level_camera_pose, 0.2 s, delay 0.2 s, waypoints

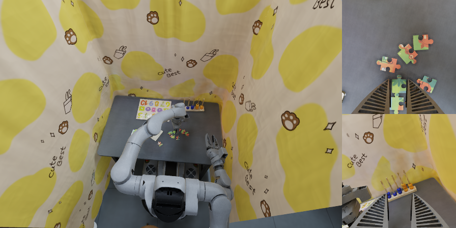R 310 1171 563, -8 17 98, 91 41 0, 47. L 74 1360 704, 0 100 0, 31 0 -95, 32. Camera 1384, 2 84 54, 100 -2 0
R577793391492517598591541500047 L518840426500600500531500405032

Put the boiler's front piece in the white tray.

R578793391492518598591542500047 L518840426500600500530500405032
